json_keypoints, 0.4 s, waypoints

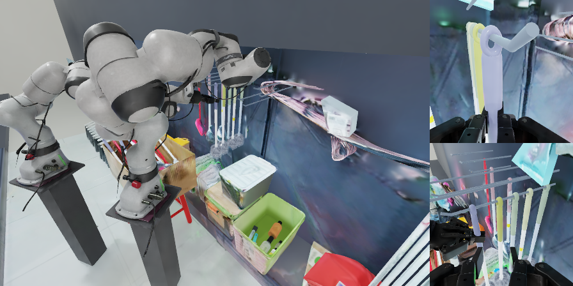R 444 -575 1171, 75 45 -48, 51 -86 0, 39. L 529 -461 1065, 64 -73 -24, -75 -67 2, 13. Camera -527 -805 1408, 82 28 -50, 32 -95 0
{"right": {"points": [353.5, -629.3, 1228.6, 428.6, -549.8, 1171.1, 459.0, -600.7, 1171.0]}, "left": {"points": [452.2, -373.7, 1094.6, 517.0, -471.8, 1065.6, 541.4, -450.1, 1065.0]}}

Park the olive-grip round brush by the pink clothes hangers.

{"right": {"points": [353.5, -629.3, 1228.6, 428.5, -549.5, 1171.1, 459.2, -601.0, 1171.0]}, "left": {"points": [431.5, -360.3, 1106.1, 500.4, -453.3, 1072.8, 515.7, -439.7, 1072.8]}}
